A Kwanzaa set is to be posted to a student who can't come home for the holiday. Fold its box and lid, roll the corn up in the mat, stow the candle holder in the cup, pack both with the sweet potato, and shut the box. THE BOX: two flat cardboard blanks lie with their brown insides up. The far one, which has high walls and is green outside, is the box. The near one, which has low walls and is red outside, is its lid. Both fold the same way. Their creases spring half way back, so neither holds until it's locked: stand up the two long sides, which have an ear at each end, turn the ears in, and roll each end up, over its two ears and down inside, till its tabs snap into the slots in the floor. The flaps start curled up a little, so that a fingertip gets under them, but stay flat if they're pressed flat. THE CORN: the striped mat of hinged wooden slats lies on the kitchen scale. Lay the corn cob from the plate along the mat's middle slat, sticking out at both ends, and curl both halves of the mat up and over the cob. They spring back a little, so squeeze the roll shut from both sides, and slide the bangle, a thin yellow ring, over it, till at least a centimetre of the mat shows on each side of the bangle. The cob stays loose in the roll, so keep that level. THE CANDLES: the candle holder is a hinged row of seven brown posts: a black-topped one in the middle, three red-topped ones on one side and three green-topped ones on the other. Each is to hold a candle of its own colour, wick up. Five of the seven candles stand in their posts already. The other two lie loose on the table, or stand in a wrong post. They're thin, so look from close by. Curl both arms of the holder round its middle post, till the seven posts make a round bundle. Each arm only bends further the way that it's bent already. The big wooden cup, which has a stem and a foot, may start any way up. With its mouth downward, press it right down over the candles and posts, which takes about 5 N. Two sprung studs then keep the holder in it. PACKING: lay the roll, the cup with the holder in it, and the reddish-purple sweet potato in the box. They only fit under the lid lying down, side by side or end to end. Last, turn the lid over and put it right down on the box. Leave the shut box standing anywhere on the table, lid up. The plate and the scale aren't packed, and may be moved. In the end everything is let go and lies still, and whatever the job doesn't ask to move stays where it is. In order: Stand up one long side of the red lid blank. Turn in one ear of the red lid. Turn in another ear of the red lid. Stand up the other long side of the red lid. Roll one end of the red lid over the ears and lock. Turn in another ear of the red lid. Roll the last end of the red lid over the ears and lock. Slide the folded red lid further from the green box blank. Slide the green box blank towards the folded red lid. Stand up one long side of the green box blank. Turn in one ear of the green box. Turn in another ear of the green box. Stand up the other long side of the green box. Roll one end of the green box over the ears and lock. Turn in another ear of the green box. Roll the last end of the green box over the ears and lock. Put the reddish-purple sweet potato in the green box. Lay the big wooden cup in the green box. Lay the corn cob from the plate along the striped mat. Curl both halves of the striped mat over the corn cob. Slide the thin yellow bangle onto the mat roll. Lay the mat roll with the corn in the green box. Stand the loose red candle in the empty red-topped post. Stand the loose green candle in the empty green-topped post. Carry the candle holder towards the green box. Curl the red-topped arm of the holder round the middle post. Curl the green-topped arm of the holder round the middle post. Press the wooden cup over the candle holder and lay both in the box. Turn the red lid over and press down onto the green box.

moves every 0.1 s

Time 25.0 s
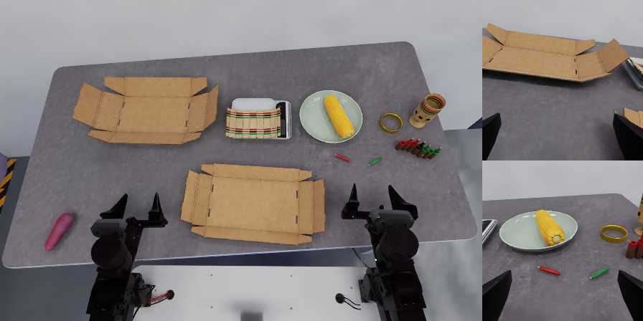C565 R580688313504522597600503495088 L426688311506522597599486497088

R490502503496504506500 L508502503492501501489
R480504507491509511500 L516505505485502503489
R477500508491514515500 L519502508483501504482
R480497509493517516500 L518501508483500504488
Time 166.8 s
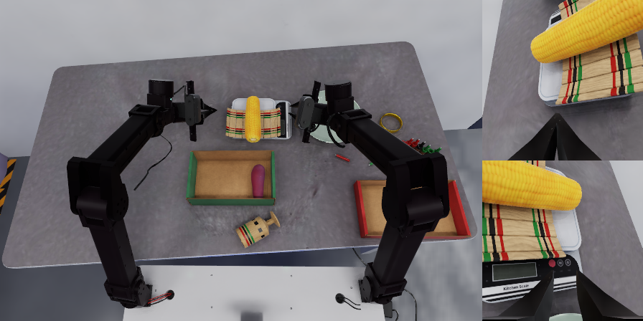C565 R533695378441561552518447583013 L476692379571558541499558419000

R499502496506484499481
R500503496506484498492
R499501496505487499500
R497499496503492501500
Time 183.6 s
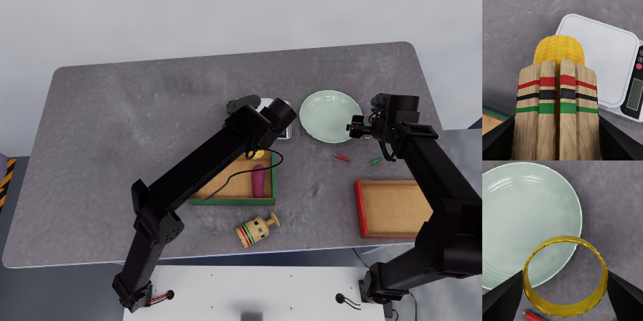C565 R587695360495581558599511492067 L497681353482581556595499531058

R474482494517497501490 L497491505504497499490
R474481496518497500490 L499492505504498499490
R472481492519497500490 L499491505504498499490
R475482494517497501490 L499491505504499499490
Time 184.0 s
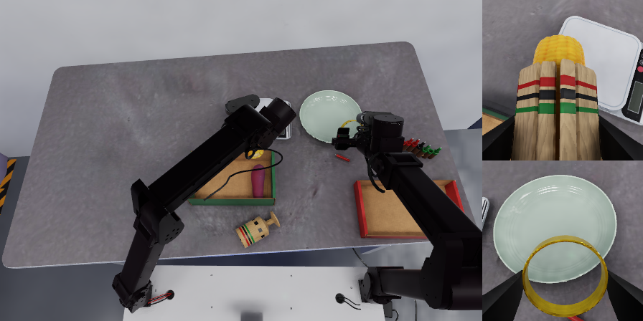C565 R575692355490569572599513501067 L496681354481581556595499532058

R476480494518497501490 L500492504504499499490
R473480492520497500490 L500494503
R475481493517497501490 L500498501
R476479494518498501490
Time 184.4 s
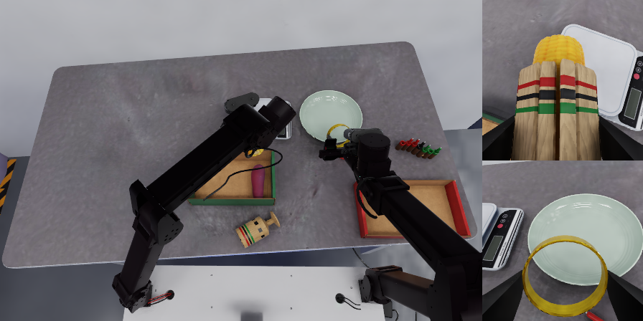C565 R564689350485552584599512510067 L496679355481579559594497533058

R472479491519497501490
R475481492517497501490
R476479492518498502490
R473479490520498502490
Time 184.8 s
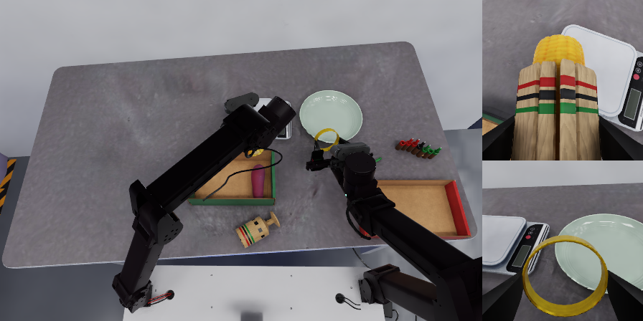C565 R553686345480536591598510518067 L496679355481579559594497533058

R476480491517497502490
R476479492517498502490
R471480490517498501490
R474483490515498501490
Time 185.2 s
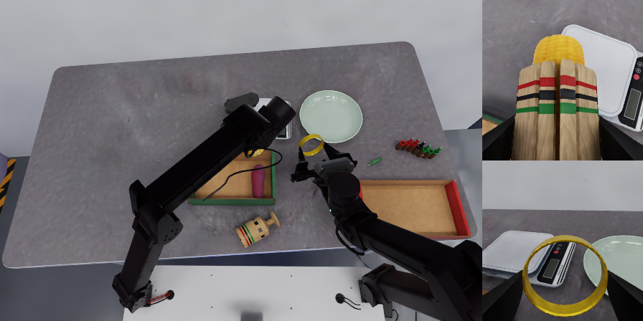C565 R542683341474520595597507525067 L496679355481579559594497533058

R474482491515498502490
R471484490515498502490
R470485490514498502490
R470485491512499502490
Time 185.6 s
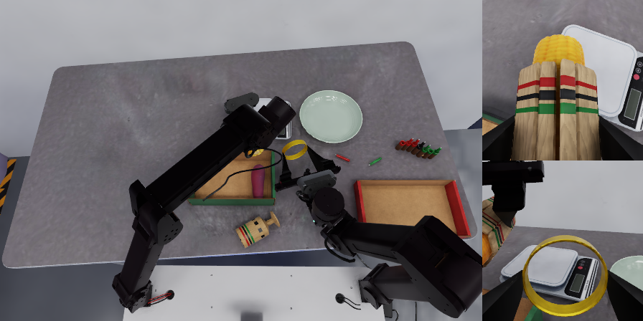C565 R530681337470506595595503530067 L496679355481579559594497533058

R468486491511500502490
R468488491509500502490
R480489494507501502490
R484490495506501502490
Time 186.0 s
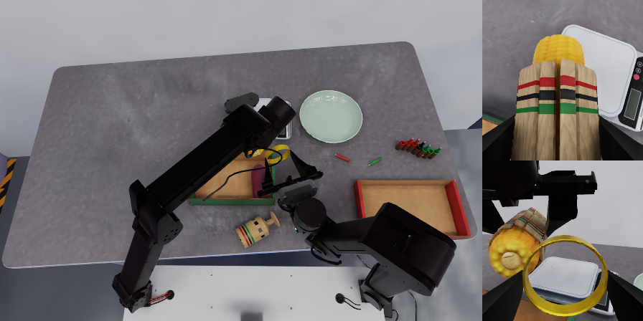C565 R520680333468498595595501532067 L496679355481579559594497533058

R484492496505500502490
R483493496504500502490
R487494497504500502490
R490494497503500501490
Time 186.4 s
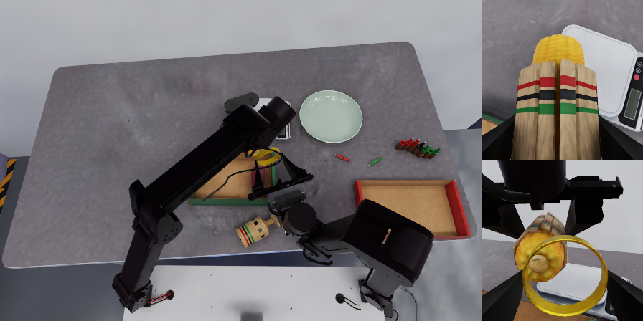C565 R513679332467493594594500533067 L496679355481579559594497533058

R492494498
R493494498502501501490
R493496498502501501490
R493495498
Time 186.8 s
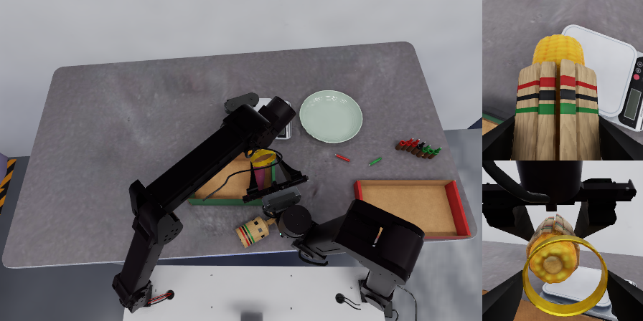C565 R510679331467492594594499533067 L496679355481579559594497533058

R493495498502500501490
R496495499
R499496500
R500495500
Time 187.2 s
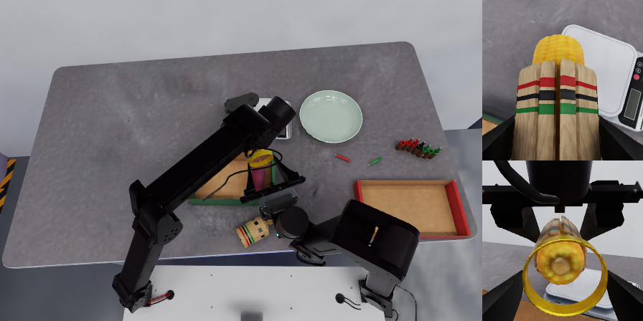C565 R508678330467491594594499533067 L496679355481579559594497533058

R500496500
R500496500
R500496501
R500496500
R500497500
hold
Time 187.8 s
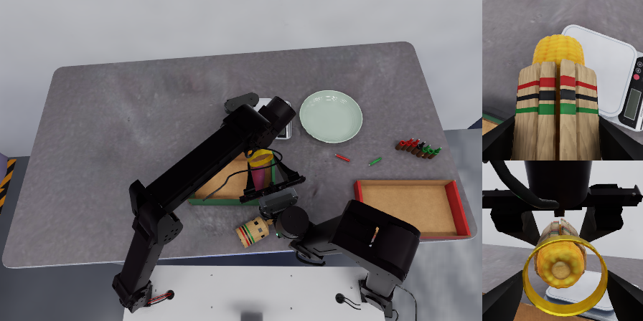C565 R508678330467490594594499533067 L496679355481579559594497533058

hold
hold
R498501502
R496503505
R494504509
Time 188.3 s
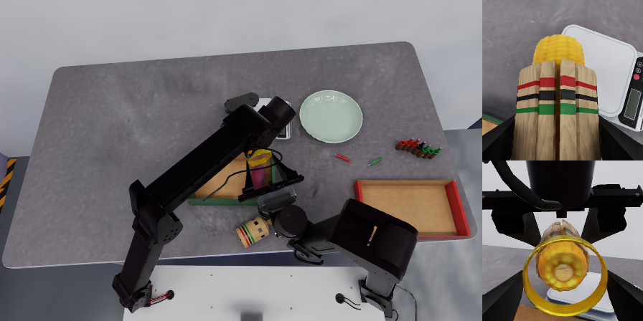C565 R508677331467490594594500533067 L496679355481579559594497533058

R495504512
R495503514
R494503515
R494503516
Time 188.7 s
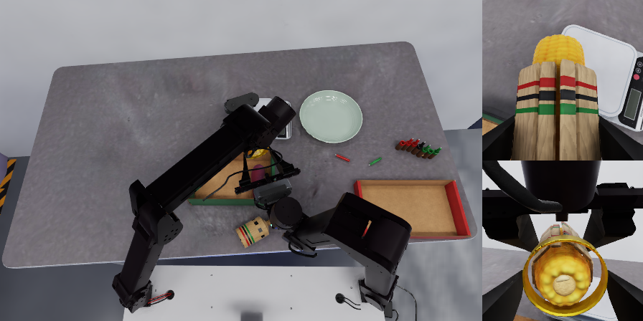C565 R506677337469489594595500532067 L496679355481579559594497533058

R494503516
R494503515
R496504514 L502501497
R498504513 L506503493497502499490
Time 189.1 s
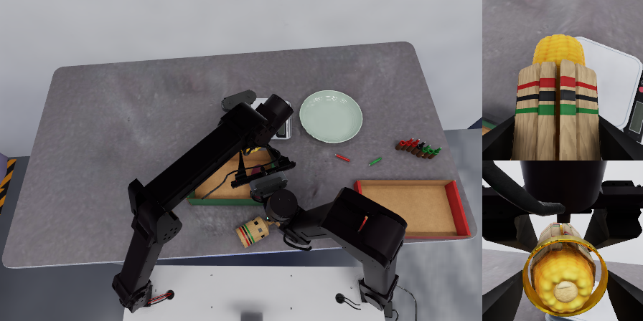C565 R503677341467489594594500533067 L493678357478576561593498536058

R499504509 L508504492496503498490
R500505509 L510505491496503498490
R499501509 L508504492496503498490
R497499509 L498500501
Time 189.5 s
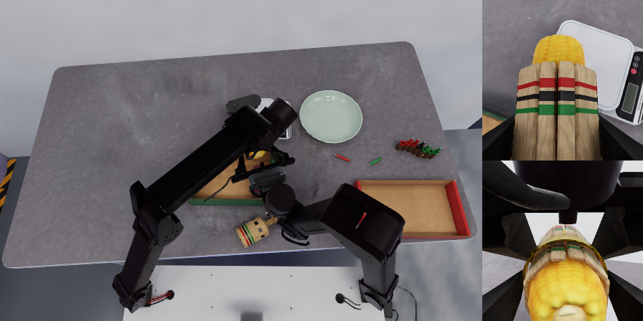C565 R503679344468491594595498532067 L497679353483579558595497532058

R496499508 L496499505
R497500506 L497499504
R499500503 L498499502
hold
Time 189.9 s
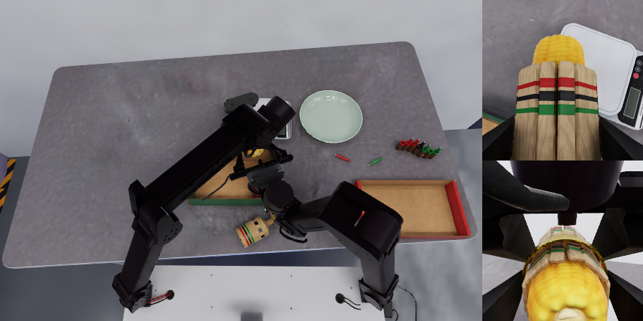C565 R502678346468491594595498532067 L496679355482579558594497533058

hold
hold
R500500501501499502514
R500500501501499501508
R500500501501500501505
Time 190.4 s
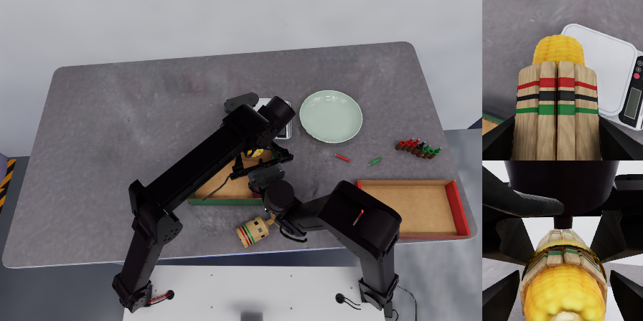C565 R502678346468489594595500533075 L496679355482579558594497533058

hold
hold
hold
R503501490499500500509
